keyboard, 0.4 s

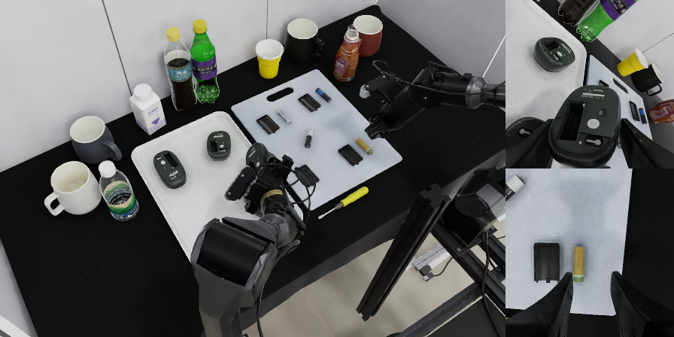R 290 872 708, -20 94 28, 82 0 57, 36. L 18 867 594, -16 42 89, 57 -70 43, 60. Camera 952, 0 83 56, 100 0 0

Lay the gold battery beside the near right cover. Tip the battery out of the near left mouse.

L> a31 f3 s34 k2 q3 j8 x41
